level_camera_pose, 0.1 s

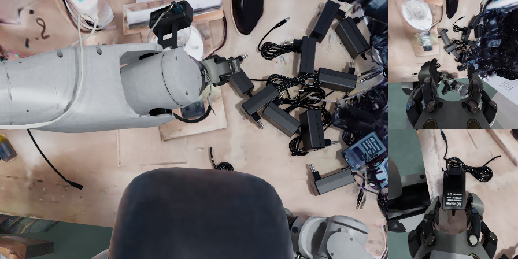R 101 1261 33, -71 65 25, 34 0 94, 62. L 38 980 270, 36 88 32, 89 -43 18, 68. Camera 1280, 0 99 17, 100 0 0
R525815258429565525534500594062 L510745318536588532589457518068

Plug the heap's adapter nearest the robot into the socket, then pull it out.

R527805258429566526534500594061 L510745317536588532589457518068
